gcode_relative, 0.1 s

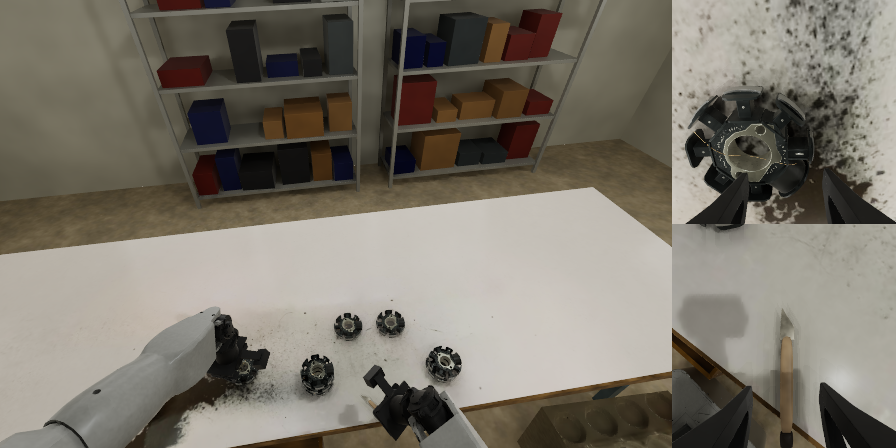R 483 -33 41, 36 36 -86, 71 -70 0, 42. L 577 349 49, 1 0 -100, -99 14 0, 45. Base. Camera 157 55 912, 76 2 -65, 0 -100 -3

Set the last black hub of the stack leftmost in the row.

T1 G91 G1 X2.5 Y-0.3 Z-4.9 A-0.3 B0.0 C0.2 S41.2
T2 G91 G1 X1.3 Y-0.9 Z-5.1 A-0.1 B-0.1 C0.0 S46.9
